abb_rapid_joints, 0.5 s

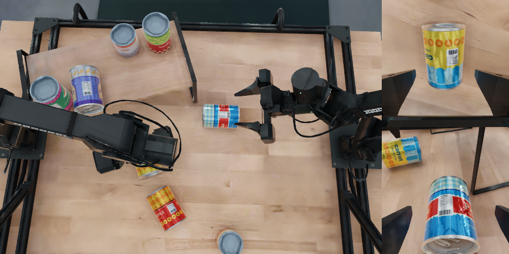R joints -27 83 13 42 -24 -11, 85 -133 94, 0 91 -42, 100 -1 -2, 78. L joints -7 106 78 -62 -3 -117, -42 120 97, 5 -1 -100, -32 95 -3, 79. Camera -154 -8 846, 24 0 -97, 3 -100 0
T_ROB_R: MoveAbsJ [-26.7,82.6,13.3,41.7,-24.1,-10.6], vmax, fine, tool0;
T_ROB_R: g_MoveTo 78.3;
T_ROB_L: MoveAbsJ [-6.9,105.8,78.3,-62.0,-3.2,-117.4], vmax, fine, tool0;
T_ROB_L: g_MoveTo 79.3;

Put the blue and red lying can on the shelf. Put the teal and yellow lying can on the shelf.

T_ROB_R: MoveAbsJ [-26.1,82.9,12.2,43.4,-23.2,-10.6], vmax, fine, tool0;
T_ROB_R: g_MoveTo 79.8;
T_ROB_L: MoveAbsJ [-7.0,106.8,78.7,-61.6,-3.0,-118.6], vmax, fine, tool0;
T_ROB_L: g_MoveTo 79.8;
